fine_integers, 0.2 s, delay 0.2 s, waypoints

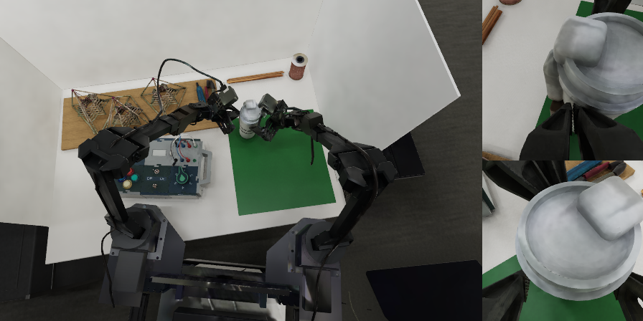R 413 -69 138, 30 70 -65, 92 -39 1, 68. L 430 3 147, 39 -67 -64, -88 -48 -2, 0. Camera -23 -37 995, 31 2 -95, 7 -100 1
41295,-6875,13819,-20786,-13918,-9709,6761,43029,307,14740,21610,-12913,10382,0

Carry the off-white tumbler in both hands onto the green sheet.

40642,-6419,12865,-20682,-13913,-9552,4432,41983,-159,12890,21466,-13008,9918,0
